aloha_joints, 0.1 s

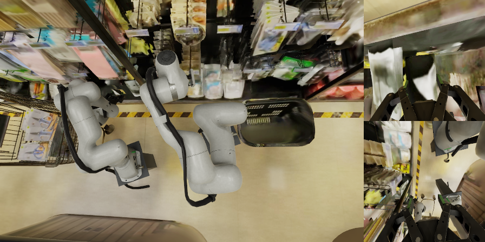R joints -18 -78 36 -155 42 83 95, 199 -116 684, 1 11 -99, -99 10 0, 75. L joints 3 69 8 -112 -140 114 -5, 559 303 145, 74 -45 -50, 52 86 -1, 76. Camera -191 -152 1687, 22 3 -98, -32 -94 -10
[0.052, 1.205, 0.142, -1.960, -2.440, 1.998, -0.087, 0.86, -0.311, -1.357, 0.635, -2.712, 0.734, 1.444, 1.653, 0.86]

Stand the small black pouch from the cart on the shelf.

[0.066, 1.302, 0.128, -1.839, -2.462, 1.998, -0.092, 0.41, -0.311, -1.357, 0.635, -2.712, 0.734, 1.444, 1.653, 0.86]
